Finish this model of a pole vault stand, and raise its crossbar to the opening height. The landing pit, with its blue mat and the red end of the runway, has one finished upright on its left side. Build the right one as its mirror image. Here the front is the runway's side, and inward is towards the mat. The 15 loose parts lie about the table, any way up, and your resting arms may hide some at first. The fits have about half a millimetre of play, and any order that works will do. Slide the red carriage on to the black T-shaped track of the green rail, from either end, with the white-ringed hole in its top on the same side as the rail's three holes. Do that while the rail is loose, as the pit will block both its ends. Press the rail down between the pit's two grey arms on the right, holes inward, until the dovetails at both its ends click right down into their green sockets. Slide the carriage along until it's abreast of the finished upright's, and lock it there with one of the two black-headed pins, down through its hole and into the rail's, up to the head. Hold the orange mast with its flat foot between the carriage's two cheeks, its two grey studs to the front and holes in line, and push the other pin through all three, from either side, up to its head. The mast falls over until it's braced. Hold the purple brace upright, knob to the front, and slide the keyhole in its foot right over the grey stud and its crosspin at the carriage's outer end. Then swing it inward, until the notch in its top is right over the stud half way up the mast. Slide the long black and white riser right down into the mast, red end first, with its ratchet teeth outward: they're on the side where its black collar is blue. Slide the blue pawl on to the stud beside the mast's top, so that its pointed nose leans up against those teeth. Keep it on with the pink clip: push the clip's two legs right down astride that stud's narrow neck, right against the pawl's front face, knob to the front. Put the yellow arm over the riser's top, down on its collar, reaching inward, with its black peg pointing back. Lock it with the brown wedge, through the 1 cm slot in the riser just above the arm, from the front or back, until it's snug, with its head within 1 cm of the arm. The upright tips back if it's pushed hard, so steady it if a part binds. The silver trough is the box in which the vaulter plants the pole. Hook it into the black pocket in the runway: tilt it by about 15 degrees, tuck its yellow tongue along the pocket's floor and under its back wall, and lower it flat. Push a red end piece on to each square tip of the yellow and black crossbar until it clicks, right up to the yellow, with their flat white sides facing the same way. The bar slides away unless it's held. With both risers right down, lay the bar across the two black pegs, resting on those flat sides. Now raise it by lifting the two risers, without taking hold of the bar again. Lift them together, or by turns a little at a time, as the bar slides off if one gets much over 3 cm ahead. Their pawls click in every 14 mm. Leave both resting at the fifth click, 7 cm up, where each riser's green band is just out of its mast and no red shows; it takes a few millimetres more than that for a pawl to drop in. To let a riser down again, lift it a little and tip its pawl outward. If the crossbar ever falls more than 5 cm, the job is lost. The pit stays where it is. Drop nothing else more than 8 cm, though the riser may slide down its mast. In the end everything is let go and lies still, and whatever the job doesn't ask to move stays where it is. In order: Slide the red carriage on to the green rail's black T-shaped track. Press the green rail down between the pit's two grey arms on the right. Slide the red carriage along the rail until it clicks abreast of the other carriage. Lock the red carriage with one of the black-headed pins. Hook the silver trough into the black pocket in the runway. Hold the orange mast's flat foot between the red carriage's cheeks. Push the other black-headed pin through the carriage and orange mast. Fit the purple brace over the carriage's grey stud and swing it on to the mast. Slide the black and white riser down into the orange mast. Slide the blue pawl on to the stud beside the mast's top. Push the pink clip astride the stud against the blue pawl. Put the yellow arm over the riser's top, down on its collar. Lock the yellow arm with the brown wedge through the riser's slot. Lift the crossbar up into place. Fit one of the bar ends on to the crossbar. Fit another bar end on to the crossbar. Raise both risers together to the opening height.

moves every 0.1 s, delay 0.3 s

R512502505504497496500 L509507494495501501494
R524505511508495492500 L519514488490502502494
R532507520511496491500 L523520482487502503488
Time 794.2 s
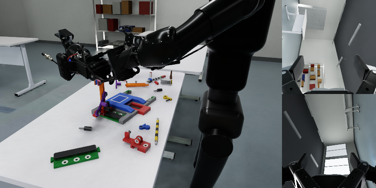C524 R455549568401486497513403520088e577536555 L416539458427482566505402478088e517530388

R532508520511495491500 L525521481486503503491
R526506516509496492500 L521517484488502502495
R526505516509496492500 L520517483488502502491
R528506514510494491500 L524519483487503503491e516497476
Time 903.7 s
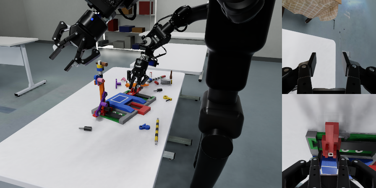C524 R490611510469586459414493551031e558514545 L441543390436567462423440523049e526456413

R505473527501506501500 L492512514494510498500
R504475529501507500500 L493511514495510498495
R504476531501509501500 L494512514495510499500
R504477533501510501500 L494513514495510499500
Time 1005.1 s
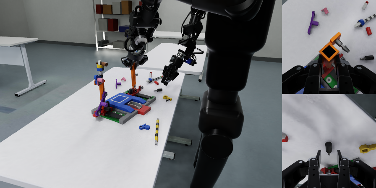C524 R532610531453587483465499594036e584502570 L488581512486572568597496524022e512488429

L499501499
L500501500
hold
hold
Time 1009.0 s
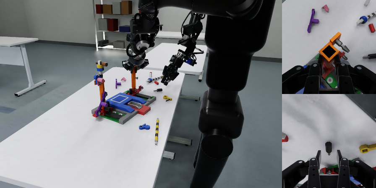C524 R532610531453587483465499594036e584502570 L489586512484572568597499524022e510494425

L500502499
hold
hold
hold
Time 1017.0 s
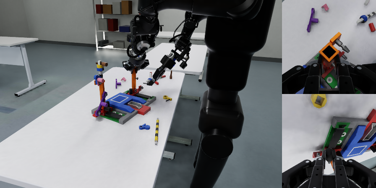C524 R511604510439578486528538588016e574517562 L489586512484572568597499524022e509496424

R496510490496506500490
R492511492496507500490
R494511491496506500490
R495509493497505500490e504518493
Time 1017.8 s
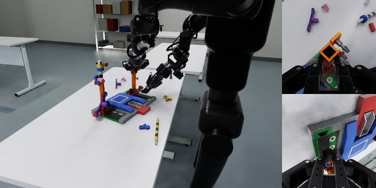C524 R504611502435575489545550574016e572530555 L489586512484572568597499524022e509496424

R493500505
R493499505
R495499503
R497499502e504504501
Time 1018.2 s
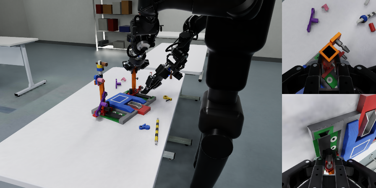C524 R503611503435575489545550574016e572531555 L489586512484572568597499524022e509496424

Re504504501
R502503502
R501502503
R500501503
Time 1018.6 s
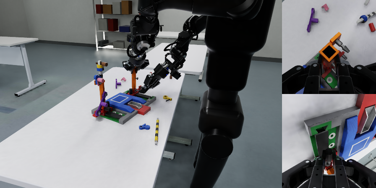C524 R501611503435575489545550574016e573532555 L489586512484572568597499524022e509496424

hold
hold
hold
hold
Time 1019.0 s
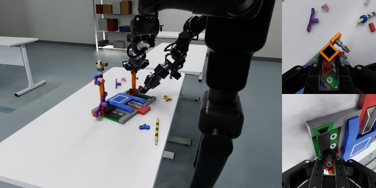C524 R502611504435575489545550574016e573532555 L489586512484572568597499524022e509496424

R498500501
R497500502
R497499501
R498499500
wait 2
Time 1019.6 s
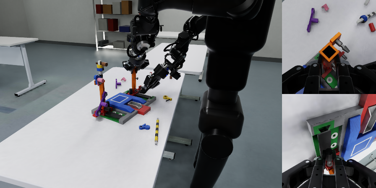C524 R501612504435575489545550574016e573532555 L489586512484572568597499524022e509496424

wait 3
R499500499
R498500500
R498500500
R498500501
hold
hold
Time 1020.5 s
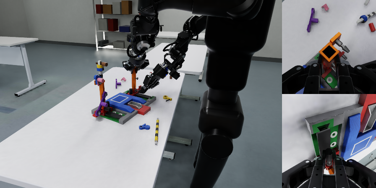C524 R500611505435575489545550574016e573532555 L489586512484572568597499524022e509496424

hold
hold
R499500500
R498500501
R498500501
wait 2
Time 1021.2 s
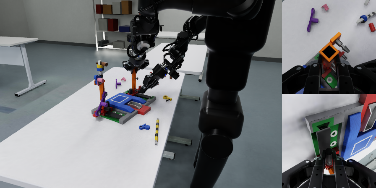C524 R499611505435575489545550574016e573532555 L489586512484572568597499524022e509496424

hold
R499500500
R498500501
hold
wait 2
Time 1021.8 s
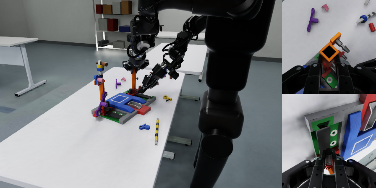C524 R499611505435575489545550574016e573532555 L489586512484572568597499524022e509496424

hold
R498500501
R497500502
R496500502
R496500503
R500500500
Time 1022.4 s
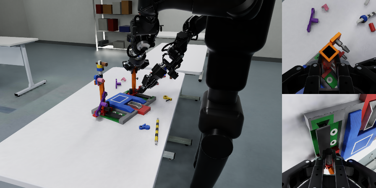C524 R498611506435575489545550574016e572531555 L489586512484572568597499524022e509496424

R500500500
hold
hold
hold
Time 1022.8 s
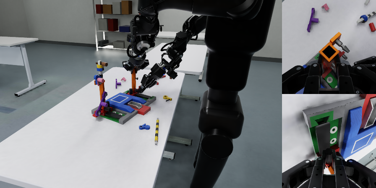C524 R497611506435575489546550574016e572531555 L489586512484572568597499524022e509496424

R499500500
R498500501
hold
hold
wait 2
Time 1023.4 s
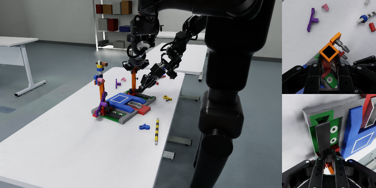C524 R497611507435575489545550574016e572531555 L489586512484572568597499524022e509496424

hold
R498500501
hold
hold
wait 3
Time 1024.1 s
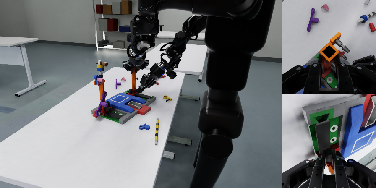C524 R496611507435575489545550574016e572531555 L489586512484572568597499524022e509496424

hold
R499500500
R499500501
Re504505501
Re504505501
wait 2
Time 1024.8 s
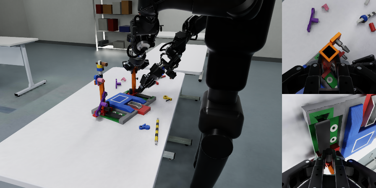C524 R496611507435575489545550574016e572531555 L489586512484572568597499524022e509496424

R500500501
R500500502
R499500502
R498500502
R498500502
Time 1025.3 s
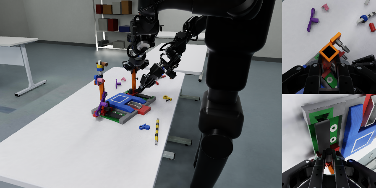C524 R496611507435575489545550574016e573532555 L489586512484572568597499524022e509496424

R499500502
hold
hold
R498500502
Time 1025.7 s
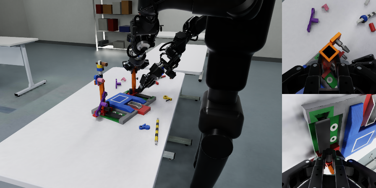C524 R496611507435575489545550574016e573532555 L489586512484572568597499524022e509496424

R498500502
R498500501
R499500501
hold
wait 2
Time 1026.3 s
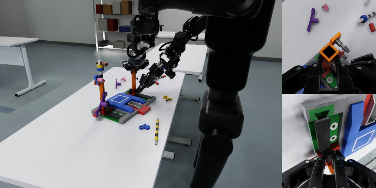C524 R495611508435575489545550574016e573532555 L489586512484572568597499524022e509496424

hold
R498500501
R497500502
R498500502
R500500500
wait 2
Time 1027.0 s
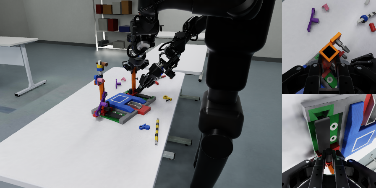C524 R495611508435576489545550574016e573532555 L489586512484572568597499524022e509496424

hold
L500501500
L500501499
hold
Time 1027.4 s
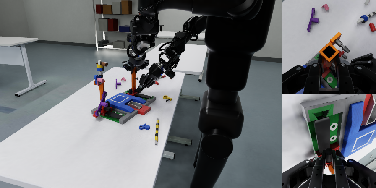C524 R495611508435575489545550574016e573532555 L489586512484572568597499524022e509496424

hold
hold
hold
R501500499500499500490
R502501498
R501501498
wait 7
R501500499499500499521
R501500499499500499521
R500500500500500500517
hold
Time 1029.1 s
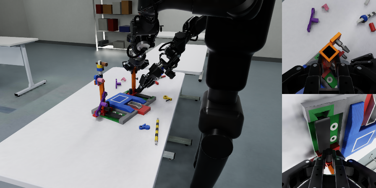C524 R495612507436576488545550574019e573532554 L489586511484572568597499524022e509496424

hold
hold
hold
hold
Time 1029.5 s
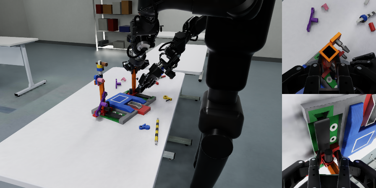C524 R495612507435576488545550574036e574531556 L489586511484572568597499524022e509496424

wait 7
R508491501
R516481503
R520473515502499501500
R521469525504499501500
R515473533506500502500
R509478534507499503500
R508481535508499502500
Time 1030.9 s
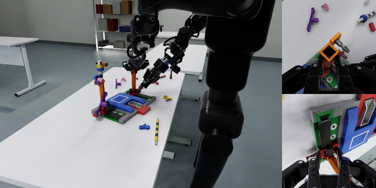C524 R504603511436576489544548576036e578526561 L489586511484572568597499524022e509496424

R504483536509498502500
R501485537510498503500
R500486537510498503500
R494491536511497503500e504480505
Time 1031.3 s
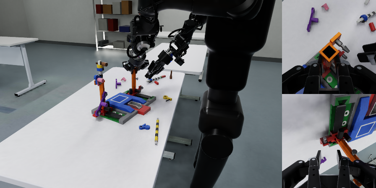C524 R507595524434575495541541582036e584517568 L489586511484572568597499524022e509496424

R486495536512497504500e496484501
R482495532512498505500
R479503525511498504500
R475511519510497503500
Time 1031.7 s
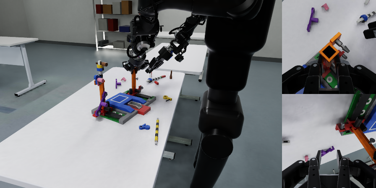C524 R506593538432573504536529589036e586512570 L489586511484572568597499524022e509496424

R473513515510497502500
R473517510509497502500e475509484
R471519505508497502500e473512481
R468517502508497503500
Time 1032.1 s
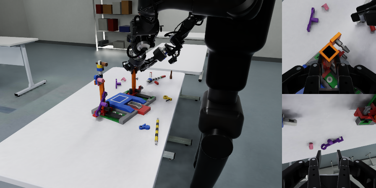C524 R496596549428568513532516593036e581513567 L489586511484572568597499524022e509496424

R470518499506497502500
R477520497505498501500
R481515497504498501500
R485513496503498500500
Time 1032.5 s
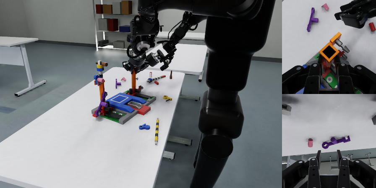C524 R485604552426564518529506596036e572518561 L489586511484572568597499524022e509496424

R490508498
R492507496501499501500
R492507498
R493506497501499500500
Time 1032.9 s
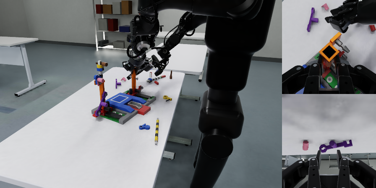C524 R478608552425563520527502596036e568524554 L489586511484572568597499524022e509496424

R494505497
R494505497501499500500
R494505498
R494505497501499501500
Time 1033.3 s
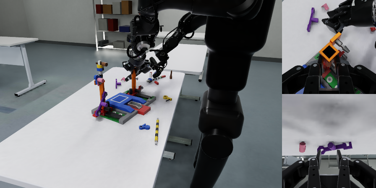C524 R475611551424562521527500596036e566527551 L489586511484572568597499524022e509496424

R496503498
R499502498
hold
hold
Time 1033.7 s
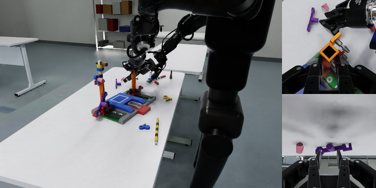C524 R473613551424561521526500597036e565529549 L489586511484572568597499524022e509496424

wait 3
R498502500
R495503501
R495504501
R495504500
R495504500500501500500
